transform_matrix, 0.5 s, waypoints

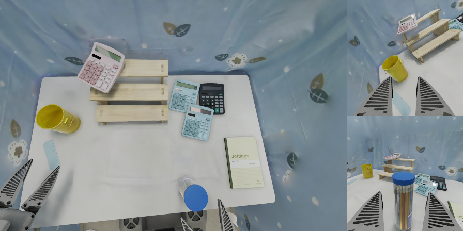R 231 -114 169, 92 30 -27, 31 -95 0, 113. L 391 358 156, 85 -10 -52, -35 -84 -42, 64. Camera 393 -4 663, 27 -9 -96, -7 -99 8
right matrix: 0.252 0.311 0.917 0.231 0.085 -0.950 0.299 -0.114 0.964 0.003 -0.266 0.169; gripper: 0.113
left matrix: 0.389 -0.355 0.850 0.391 -0.538 -0.837 -0.103 0.358 0.748 -0.417 -0.516 0.156; gripper: 0.064

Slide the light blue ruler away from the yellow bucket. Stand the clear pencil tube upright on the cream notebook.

right matrix: 0.245 0.317 0.916 0.232 0.087 -0.948 0.305 -0.111 0.966 0.005 -0.260 0.171
left matrix: 0.256 -0.538 0.803 0.418 -0.821 -0.559 -0.113 0.394 0.510 -0.631 -0.585 0.116; gripper: 0.039
